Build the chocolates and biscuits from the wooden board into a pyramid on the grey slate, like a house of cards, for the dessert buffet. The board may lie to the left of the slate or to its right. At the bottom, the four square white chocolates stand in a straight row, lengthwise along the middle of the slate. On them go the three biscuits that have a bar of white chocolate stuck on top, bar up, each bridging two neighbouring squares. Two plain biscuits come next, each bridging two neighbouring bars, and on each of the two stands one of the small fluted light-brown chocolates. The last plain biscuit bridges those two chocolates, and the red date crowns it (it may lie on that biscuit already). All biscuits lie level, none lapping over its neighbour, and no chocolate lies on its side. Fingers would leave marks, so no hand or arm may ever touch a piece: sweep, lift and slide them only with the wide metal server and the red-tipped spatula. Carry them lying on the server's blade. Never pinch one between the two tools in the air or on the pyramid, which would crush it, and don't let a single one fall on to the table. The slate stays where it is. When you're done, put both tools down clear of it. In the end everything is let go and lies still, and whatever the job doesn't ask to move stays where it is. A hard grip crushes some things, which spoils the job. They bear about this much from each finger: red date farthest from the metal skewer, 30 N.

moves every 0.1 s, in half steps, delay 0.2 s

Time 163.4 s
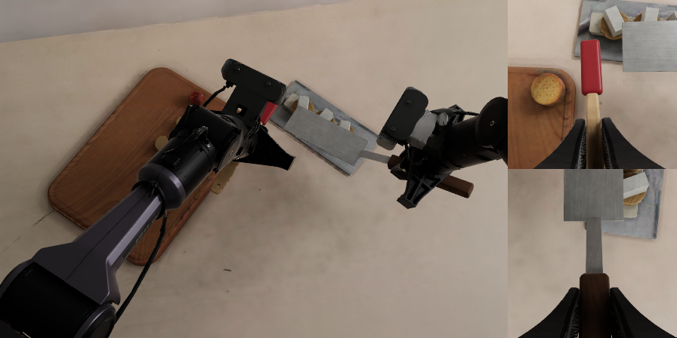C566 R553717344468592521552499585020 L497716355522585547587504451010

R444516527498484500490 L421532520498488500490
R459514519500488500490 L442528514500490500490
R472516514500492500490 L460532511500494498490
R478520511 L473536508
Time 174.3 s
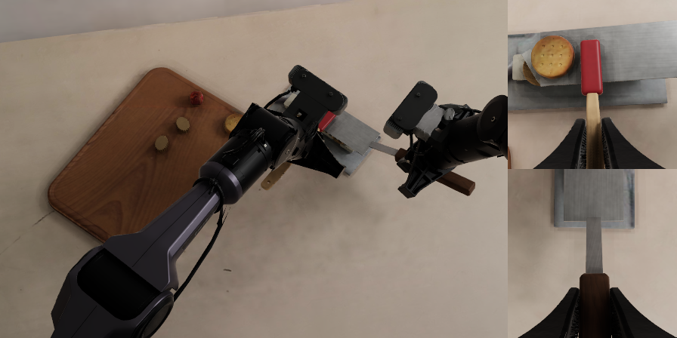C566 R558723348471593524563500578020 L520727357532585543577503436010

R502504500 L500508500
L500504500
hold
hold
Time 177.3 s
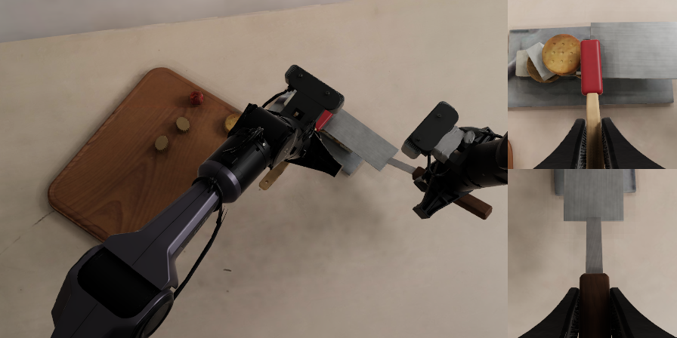C566 R564723341473593526568499573020 L519726358530585542578503438010

R499492496 L511474493
R499492496 L511478493
R499492496 L511480493
R499494496 L511480493
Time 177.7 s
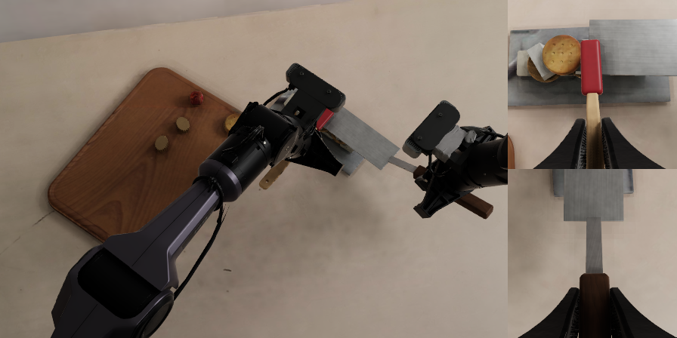C566 R564723341473592527568498573020 L519725358530586542578503437010

R499496496 L511480495
R499498496 L511484495
L506490497
L502496498
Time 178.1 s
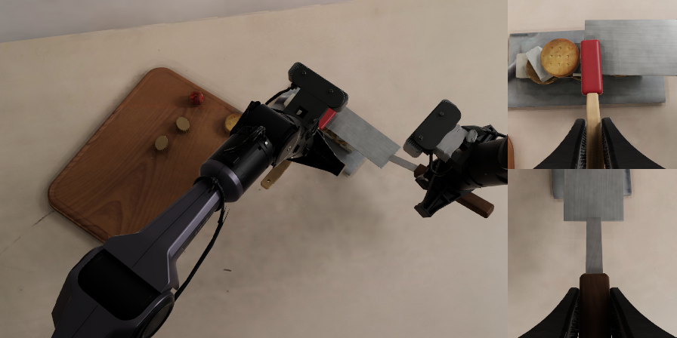C566 R564722341473592528568498573020 L521723357531585542577503437010

hold
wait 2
R500494500 L500494502
R500490502 L498486500
R497482504 L492474501
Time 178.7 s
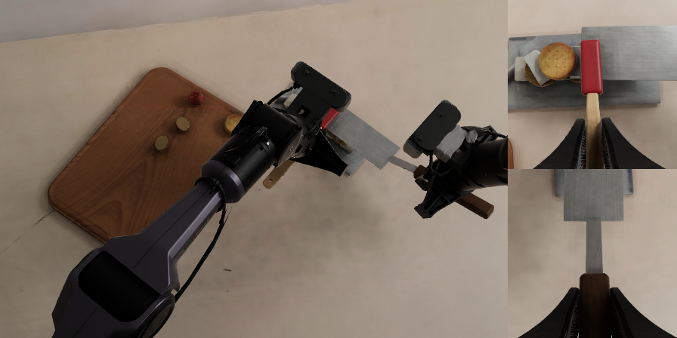C566 R564722340473592527568498573020 L521722357531585542577503437010

R495474505500498500490 L484466500
R480472513500492500490 L457466502500492500490
R465474520500484500490 L430472507500486500490
R469482518500486498490 L436486508500488500490
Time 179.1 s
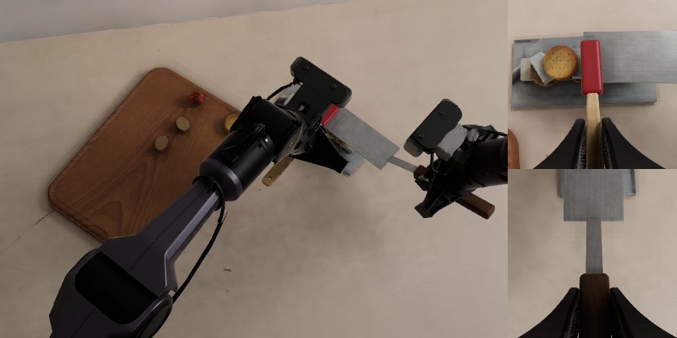C566 R563719340472592526568500574020 L520717356531585542577503437010

R463494517500484498490 L428500513500486500490
R459500519498484498490 L422508512500484500490
R455502520498482500490 L416508511500484500490
R451500522500480500490 L412506512500482500490
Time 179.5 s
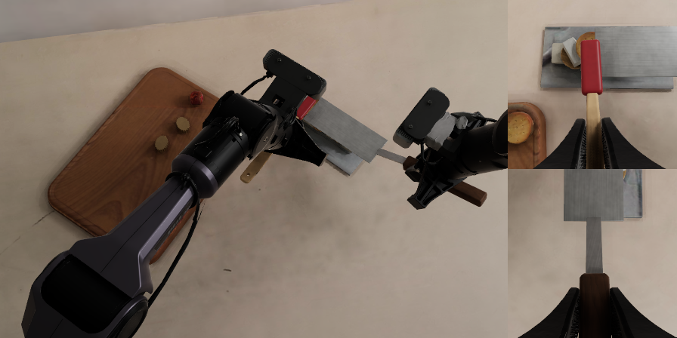C566 R557717342470592524561500579020 L509715356527586544582503442010

R449500521500480498490 L409506514500482500490
R448500523500480498490 L412506512500482500490
R450508524500480498490 L414520513500484500490
R450518524500480498490 L416532511500484500490
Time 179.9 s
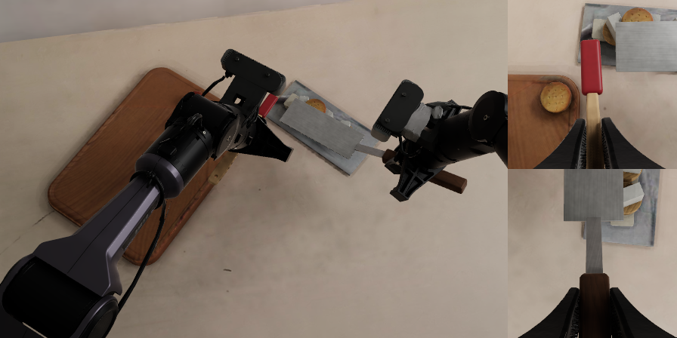C566 R550716346467592520553500585020 L495715357523586546587503450010

R453524522500480498490 L420540512500484500490
R466518516500486498490 L442532508502488500490
R474520513500490498490 L463536507502492498490
R480524511502492500490 L475540507
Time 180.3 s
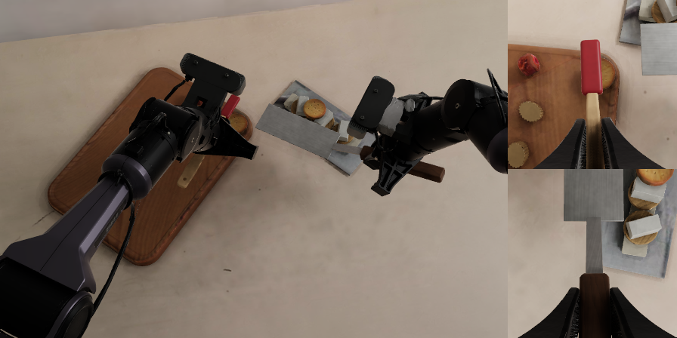C566 R543719348466593516545501589020 L482720358518586547591504458010

R484526512502494500490 L479544505
R486524514504496501490 L481544504500498500490
R486520512 L481542504
R489516511 L486538502
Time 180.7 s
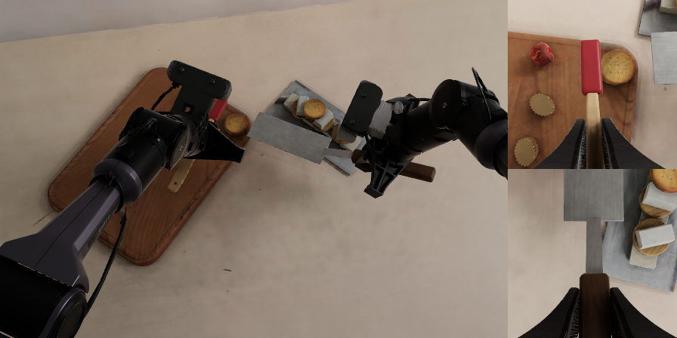C566 R541722348466593514543502590020 L480723359518585549591504459010

R491516507 L492536499
R491520505 L496536497
R491522505502498500490 L499538496
R493518505 L498534498
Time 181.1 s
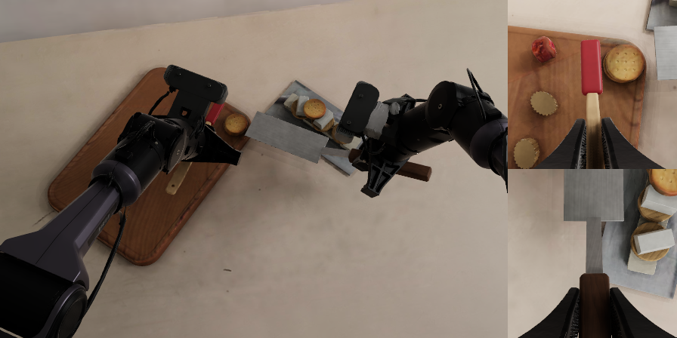C566 R541724349466593515543501590020 L479726359518585549591504460010

R494516503 L498532498
R494518503 L501532496
R494516503 L499528496
R493512505 L499526496
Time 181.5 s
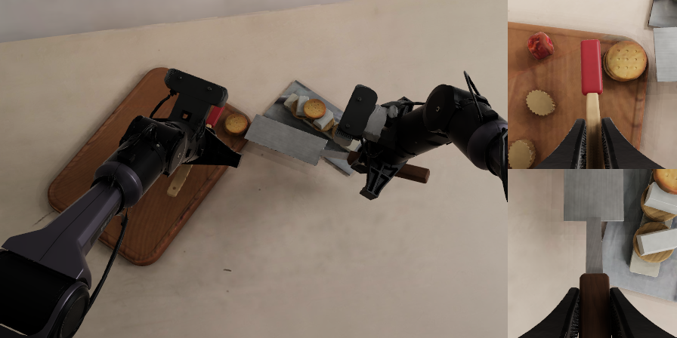C566 R540726349466593515542501591020 L479728359518585549592503460010

R493508505 L501522496
R493506505 L501522496
R493506505 L501522496
R493506505 L499520496
R496504503 L499516496
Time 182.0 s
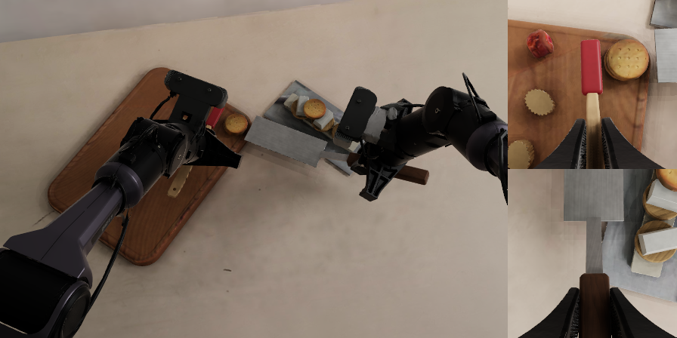C566 R540727349466593515542501591020 L479729359518585549592503461010

R497502504 L501510496
L500506498
hold
hold
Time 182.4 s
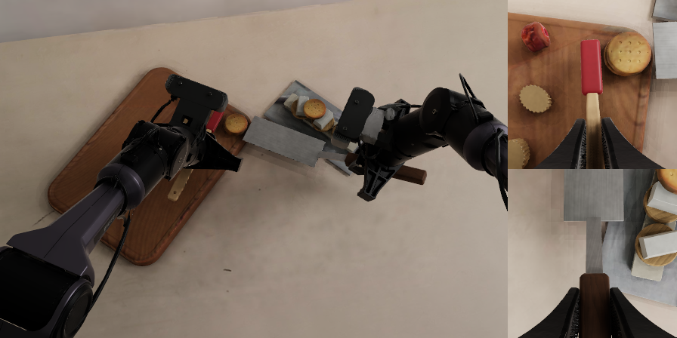C566 R540728350466593515542500591020 L479731359518586548592503460010

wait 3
R500502500 L500504500
R500504500 L500506500
R498506498 L502510498
R498506498 L502510498
R501508496 L502508498
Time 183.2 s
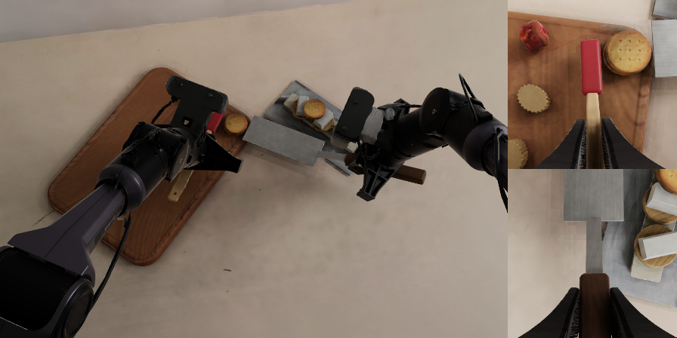C566 R540728350466593516542500591020 L479732359518586548592503461010

R501508496 L500504500
R503506494
R503504494
R501504494
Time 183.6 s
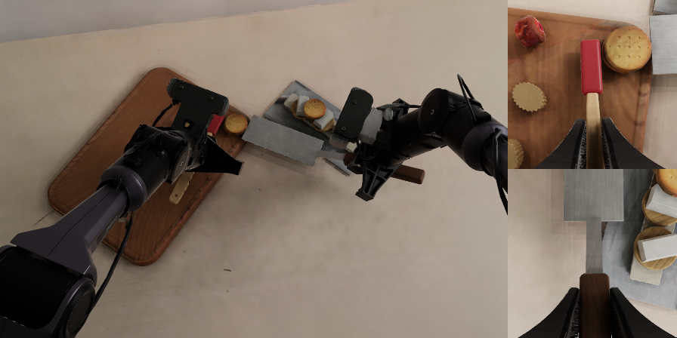C566 R539729350466592516542500591020 L479733358518586548592503461010

R501504494
R501502496
L502500500
L504500499
L513500496
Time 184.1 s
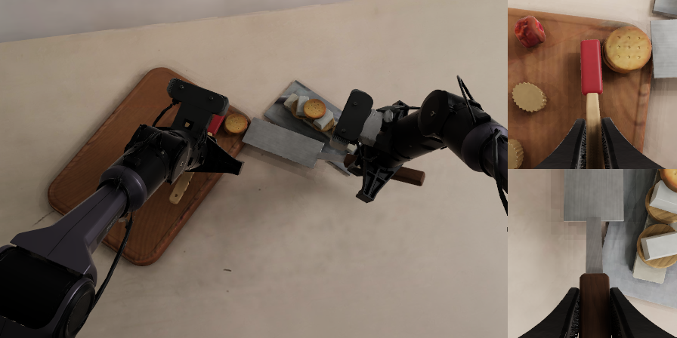C566 R540729350466593516542500591020 L479733358518586548592503461010

L519498492500504500490
L526498489
L526498489500506500490
L526498489500506500490
L526500489500506500490
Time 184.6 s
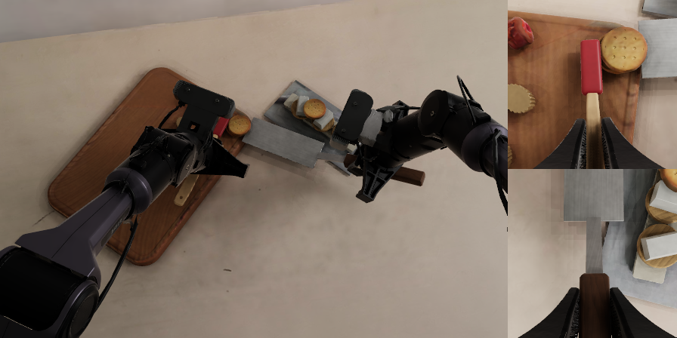C566 R540729350466593516542500591020 L482733357518586548591503459010

L524500489500506500490
L521498491
L517498492500504500490
L513500494
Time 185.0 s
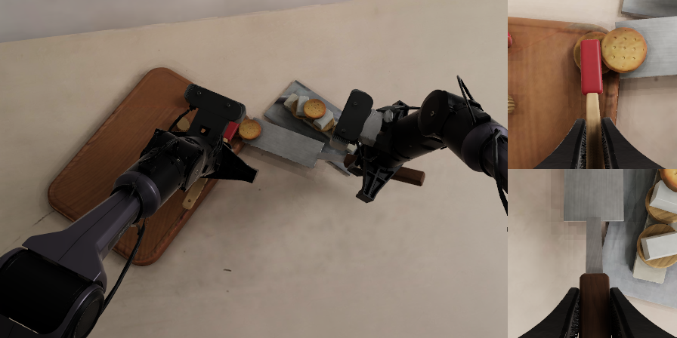C566 R540729350466593516542500591020 L486733356520586548590503457010

L502498500
R500496500 L496494503
R500492500 L489488505
R500488500 L485482508500498500490
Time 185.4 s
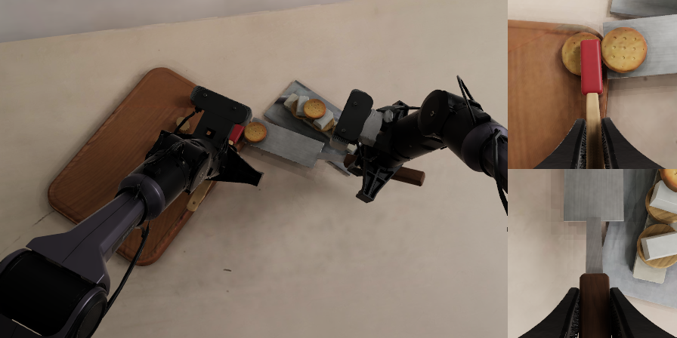C566 R540729350466593516542500591020 L487733355521586547589503455010

R500482500 L489474505
R500478502 L489468505
R500480502 L493470505
R501484504 L495474505
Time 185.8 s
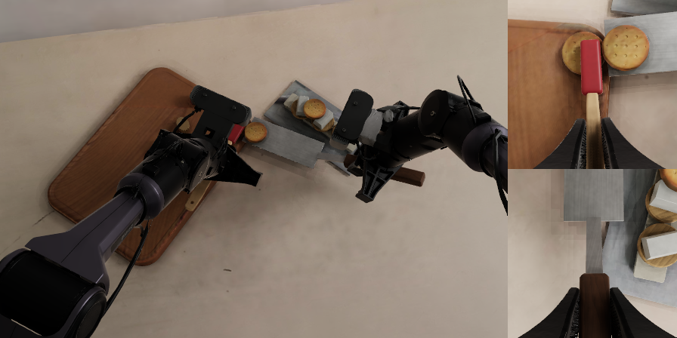C566 R539729349466593515542501591020 L487733355520586547589504455010

R501488504 L495478505
R501488504 L495480505
R501488504 L495480505
R501488504 L495480505
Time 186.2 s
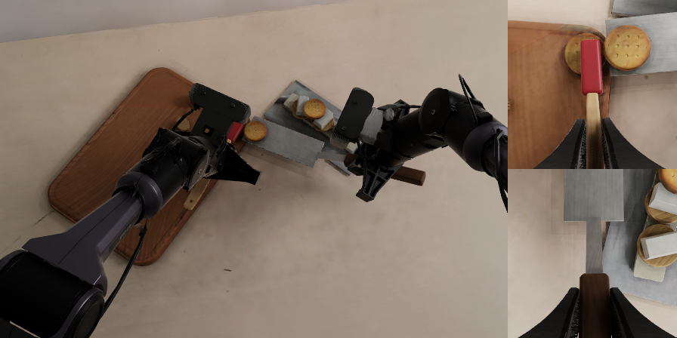C566 R539728349466593515542501591020 L487732355520586547589504455010

R500490502 L497484506
R500494502 L497490504
L500496502
hold
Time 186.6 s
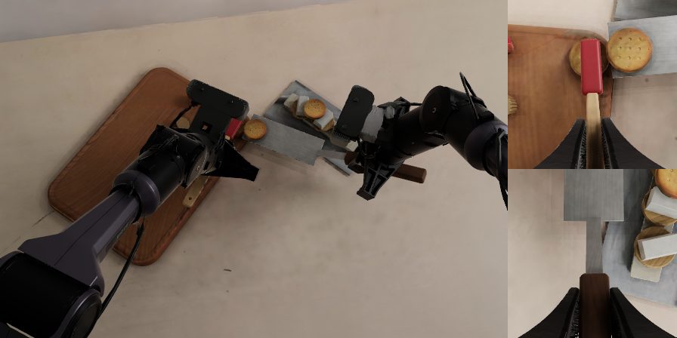C566 R539726350466593516542500591020 L486729355520586547590503456010

hold
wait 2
R500492500 L500486498
R502482500 L500468498
R510466497 L515444496
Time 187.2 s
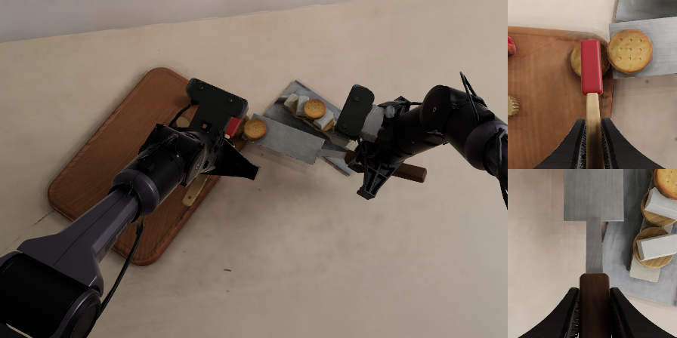C566 R539726350466593516542500591020 L486729355520586547590503456010

R519456494500504500490 L531424496500504500490
R534460490498510500490 L552432491500508500490
R546470488498514500490 L573446483500512500490
R546482490498514500490 L573466481500512500490
